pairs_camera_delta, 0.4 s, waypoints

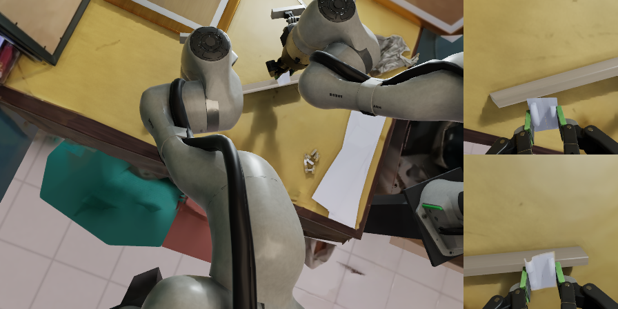R 139 -221 1020, -15 15 98, 94 -28 19, 36. L -94 -137 962, -17 14 97, 98 -8 18, 34. Camera 1014, 17 -14 -98

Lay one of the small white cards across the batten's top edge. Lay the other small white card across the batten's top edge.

R: position x=+0 y=+4 z=-3 rotation rx=+0.3 ry=-0.4 rz=+1.2 grip=-10 | L: position x=-8 y=-11 z=+2 rotation rx=+1.0 ry=-0.5 rz=-5.1 grip=-10
